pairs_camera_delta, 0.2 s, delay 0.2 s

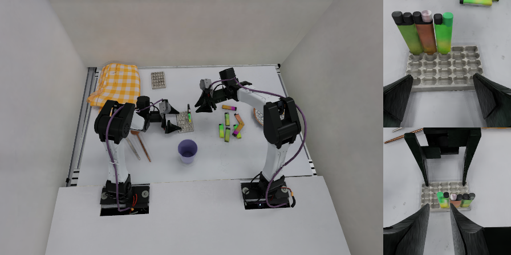R 26 -93 940, -94 27 21, -14 -86 49, 28. L -69 -40 1026, 97 -4 23, 14 88 -46, 90. Camera 917, 2 -47 -88

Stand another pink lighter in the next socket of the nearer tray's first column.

R: position x=+46 y=+17 z=-22 rotation rx=+12.4 ry=+12.0 rz=-8.6 grip=+9 | L: position x=-1 y=+6 z=+7 rotation rx=-1.1 ry=-1.2 rz=+0.0 grip=-1
